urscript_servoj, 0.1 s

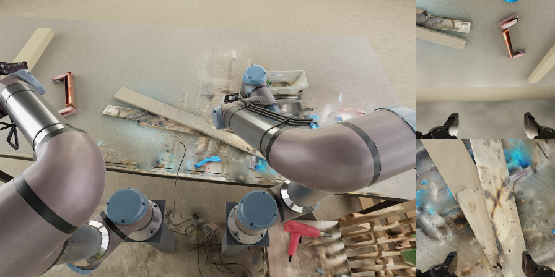R joints -69 -86 -132 -45 88 -29, 434 -192 144, 13 0 -99, -76 64 -10, 88. L joints 140 -100 112 -150 -128 33, 370 587 481, 85 3 -52, -1 100 4, 88. Camera -189 -41 976, 53 0 -85, 3 -100 2
servoj([-1.1999, -1.5008, -2.3039, -0.7934, 1.5288, -0.5027]) # right
rq_move(0) # right
servoj([2.4395, -1.7398, 1.9610, -2.6172, -2.2416, 0.5788]) # left
rq_move(0) # left

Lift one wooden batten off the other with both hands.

servoj([-1.1793, -1.6706, -2.4078, -0.6364, 1.5669, -0.7299]) # right
